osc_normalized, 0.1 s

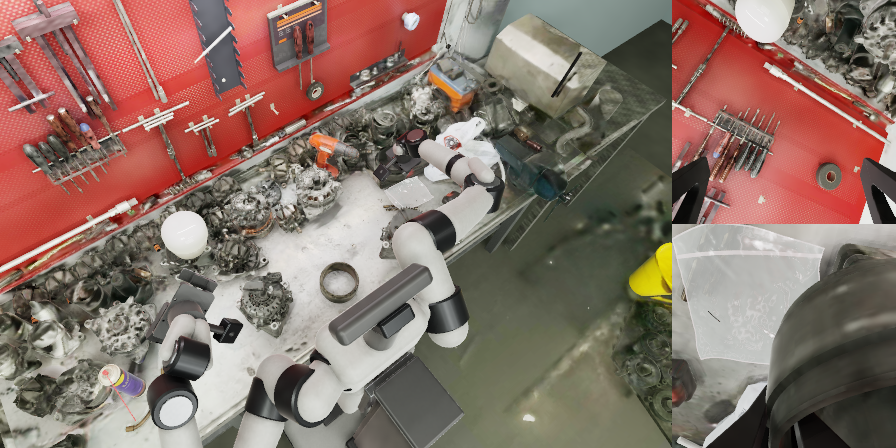R 415 -527 105, -6 -23 -97, 100 -1 -6, 11. L 279 253 454, 79 -1 -62, -32 85 -42, 89. Camera -135 204 1232, 40 -32 -86, -60 -80 2

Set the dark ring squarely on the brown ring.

[-0.033, 0.079, -0.003, 0.005, -0.007, 0.015, 1.00, 0.000, 0.000, 0.000, 0.000, 0.000, 0.000, -0.99]
